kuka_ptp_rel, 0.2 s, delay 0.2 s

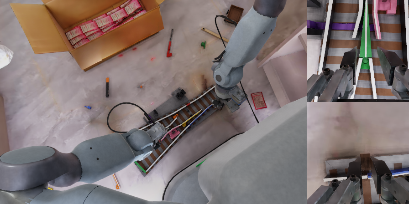R joints 21 76 -134 101 -13 2 -20, 172 -189 71, -26 -2 -97, -4 100 -1, 14. L joints -8 -48 112 -105 -53 22 -8, 223 139 70, 2 -26 -97, -99 -11 1, 29. Camera 151 199 1089, 21 -14 -97, -55 -84 0

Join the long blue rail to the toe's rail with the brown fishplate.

R: PTP_REL {A1 -1.34, A2 -1.25, A3 1.49, A4 -0.90, A5 -1.27, A6 0.46, A7 -1.19}
R: GRIP(0.0)
L: GRIP(28.5)
